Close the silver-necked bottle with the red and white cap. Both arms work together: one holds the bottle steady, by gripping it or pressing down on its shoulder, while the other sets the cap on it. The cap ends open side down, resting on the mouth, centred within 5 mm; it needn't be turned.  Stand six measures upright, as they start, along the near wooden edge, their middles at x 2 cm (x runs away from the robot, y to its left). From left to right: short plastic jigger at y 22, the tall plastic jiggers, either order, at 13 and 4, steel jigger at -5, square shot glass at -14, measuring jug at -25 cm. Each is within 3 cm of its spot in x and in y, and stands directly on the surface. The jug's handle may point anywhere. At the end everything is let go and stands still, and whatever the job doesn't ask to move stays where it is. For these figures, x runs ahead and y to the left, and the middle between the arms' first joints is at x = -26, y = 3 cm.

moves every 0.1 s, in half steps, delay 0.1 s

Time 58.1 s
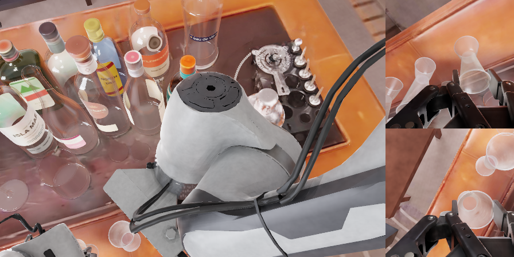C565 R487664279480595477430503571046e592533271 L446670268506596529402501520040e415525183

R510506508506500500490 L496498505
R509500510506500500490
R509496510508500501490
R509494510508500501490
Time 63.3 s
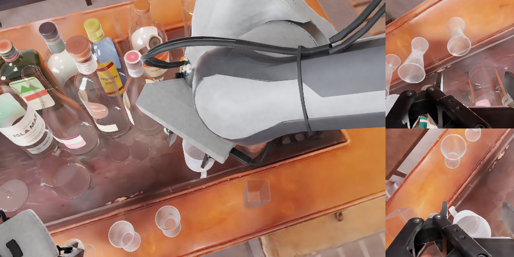C565 R498645307481594473416499554069e602529269 L441650268503595530402497517078e414529153

R528452565494466500500 L502464473496504494510
R530458570494466500500 L504474478498506495500
R532464577493464497500 L507482481498506495500
R530470575493466497500 L512488481496506494500
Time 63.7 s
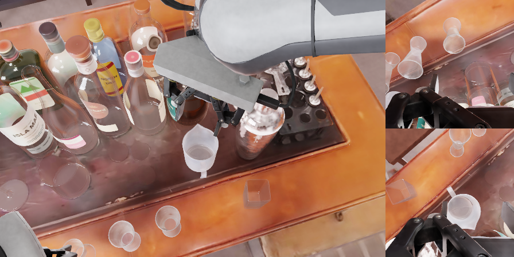C565 R502637317484593467408498539069e603530273 L440646267502595531402497517087e415532146

R533478580493466497493 L516490481494506493500
R536486581493464497493 L517490483495506491500
R538490582495466496495 L519490484495506491500
R543504580495466496500 L518490488496504494500e499510480
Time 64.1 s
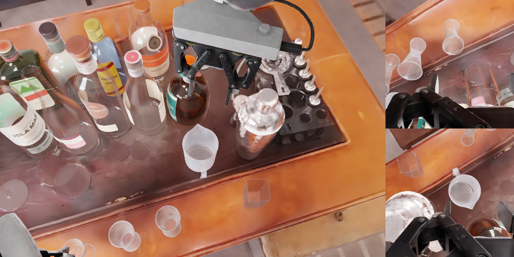C565 R508633329489592462403498523062e602533280 L439646266503595530402497518087e414533145

R549518578495468496500 L514492491e505510483
R552528575493468495500 L510494497
R553544566493472495500 L506496500
R552556558496474494500
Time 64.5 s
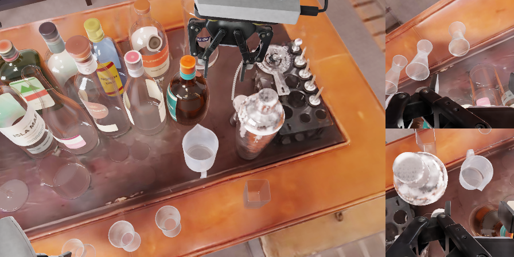C565 R515636340495591459400498508062e601537289 L441644265506596529402500520087e414534142

R553566549496476494500
R552572538498482495500 L499504504
R546568529498488495500 L497504503
R540562525500492494500 L496502505
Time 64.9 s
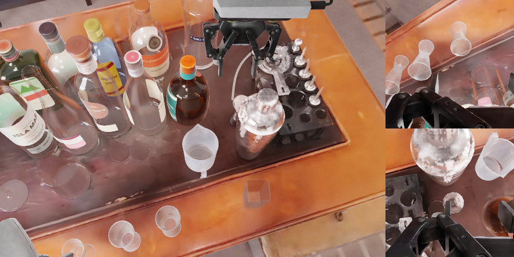C565 R522646347499590456400498497062e600542296 L442644264506596529402500520087e414534142

R532552522504494495500 L497502503
R522534515504496495500 Le512504498
R515530506506498496500 Le512504496
R513526499506498496500
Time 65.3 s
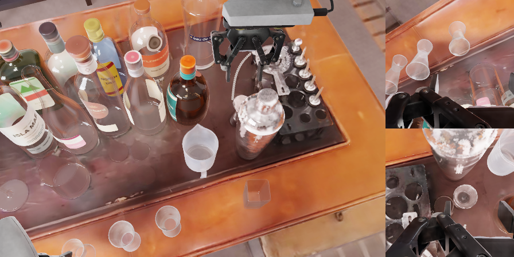C565 R526654350501589454400498495062e600545299 L441645265505596529402500519087e415534142

R512526496506498496500
R515526495506498496500
R515526495506498496500
R515524495506498496500
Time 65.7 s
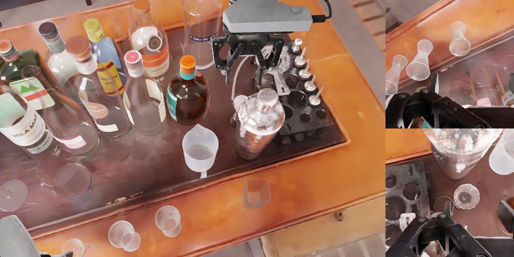C565 R526657349501589454400498495062e600545300 L441645265505596528402500519087e416534142

R515524495504498495500
R515522495504500495500
R513518499506500496500
R513512501506500496500 Le510508491
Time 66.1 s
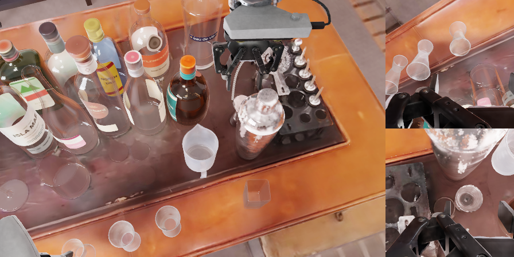C565 R527660348501589454400498495062e600546300 L442644265506596528402500519087e416535142

R513506501506498496500 Le509506493
R511504500506498496500
R511502500506498496500
R511502500506498496500
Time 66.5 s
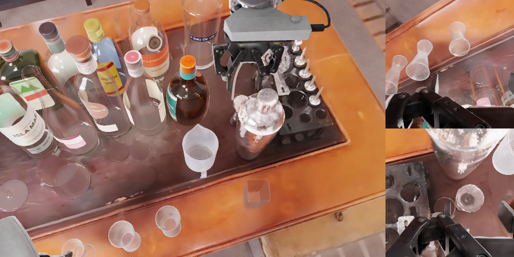C565 R527661348501589455400498495062e600546300 L441644265505596529402500519087e417535141

R511502500504500495500
R507498499
R505496498
R503494497
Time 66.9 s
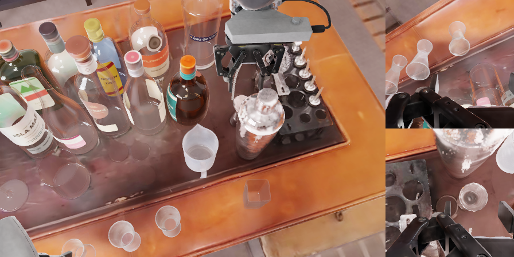C565 R528662348502590456400499494062e600546300 L441644265505596529402500519087e417535141

R503494499
R501496498
hold
hold
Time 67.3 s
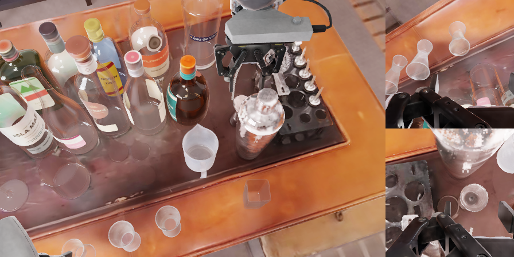C565 R528661348503590457400500494062e600545299 L441644265505596529402500519087e417535141

hold
hold
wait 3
R495520491
R490536481
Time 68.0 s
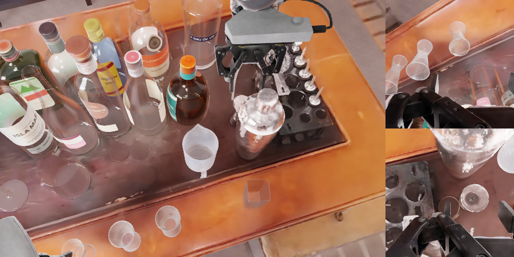C565 R529661348503590457400500495062e599545299 L441644265505596529402500519087e417535141

R491548475
R491554473
R496548479
R497540486
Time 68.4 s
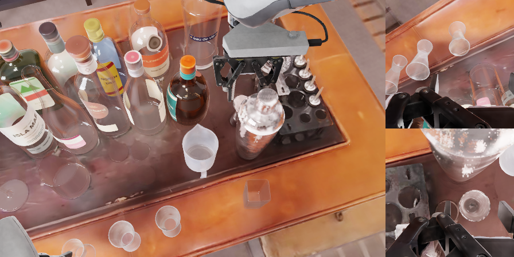C565 R528667345503590457400500494062e599545299 L441644265505596529402500519087e417535141

R496526494
R496516499
R496508500
R495506502
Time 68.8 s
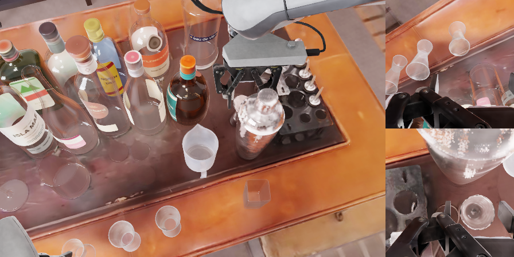C565 R528670343503590457400501494062e598546300 L441644265505596529402500519087e417535141

R495506502499500502460
R495506502499500502460
R496506500497500501460
R496506500497500501460
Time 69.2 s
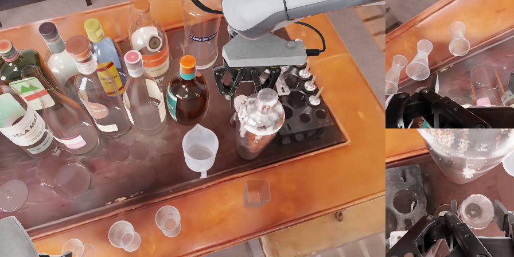C565 R528670343503590457400500494046e598546300 L441644265505596529402500519087e417535141

R496504500497500501460
R496504500497500501460
R496504500497500501460
R496504500
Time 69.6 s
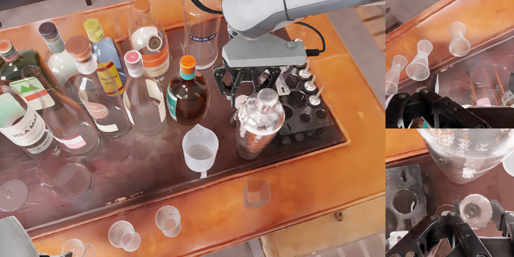C565 R528670343503590457400500495043e598546300 L441645265505596528402500519087e417535141

R496504500
R496504500
R496504500
R493478508
R491452518
R486408529
R484370539
R480342539498510499490
R478324534498520499490
